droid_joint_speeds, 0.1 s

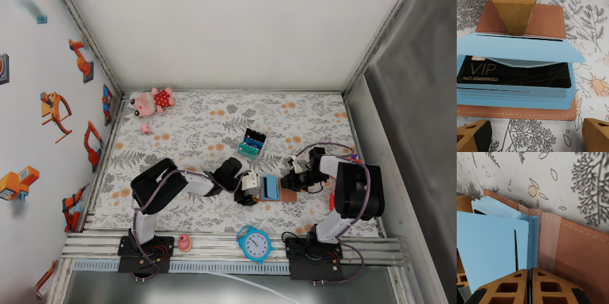R joints -5 99 44 -42 -45 -11, 234 -209 20, -4 71 -71, 2 -71 -71, 0. L joints -52 115 52 19 32 23, 214 -106 15, -3 -81 -58, -100 -2 8, 65. Camera -118 -12 946, 48 2 -87, 2 -100 -1

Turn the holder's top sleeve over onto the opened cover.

[0.00, 0.00, 0.00, 0.00, 0.00, 0.00, 1.00, 0.01, 0.01, -0.03, 0.06, 0.03, -0.02, 0.29]
